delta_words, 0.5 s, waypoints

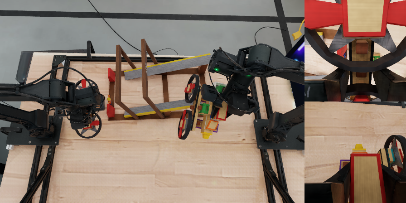R 220 758 278, -29 84 -46, -96 -25 15, 31. L -243 901 357, 15 96 21, -98 18 -10, 31. Camera 1029, 1 92 40, 100 -1 0

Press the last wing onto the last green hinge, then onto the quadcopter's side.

R right 0 close 19 L left 35 down 24 away 36 tipnear 8 ccw 11 tipleft 5 close 18
